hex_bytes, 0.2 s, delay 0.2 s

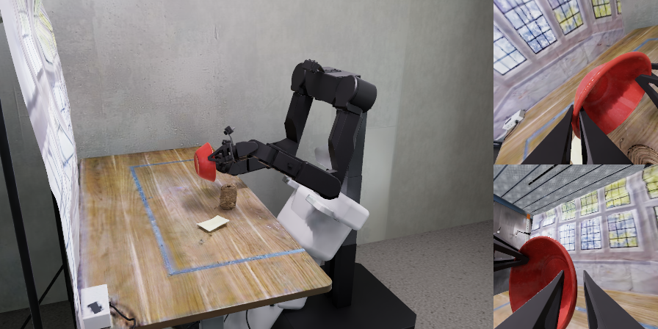R -175 615 1794, -61 -55 -56, -70 5 71, 28. L -137 582 1665, -97 25 3, 15 45 88, 8. Camera 824, 0 34 94, 100 0 0

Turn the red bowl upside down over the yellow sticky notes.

86A7F978A7FE8087F8B3F7F67F7802800800800FFF
